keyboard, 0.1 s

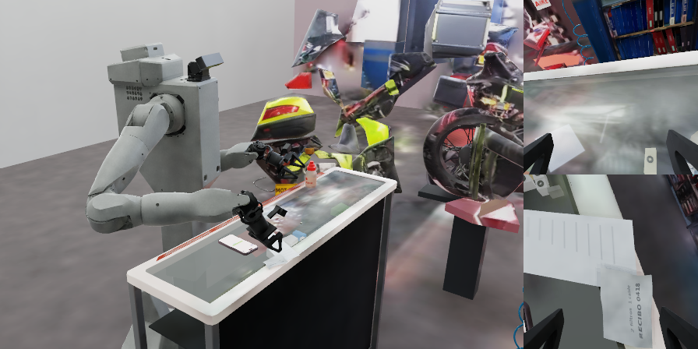R 35 773 1411, 43 86 28, 54 0 -84, 77. L 168 699 1959, 88 36 -32, -43 30 -85, 89. Camera 837, 0 34 94, 100 0 0

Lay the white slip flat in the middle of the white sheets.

R> d2 f5 s3 k1 j1
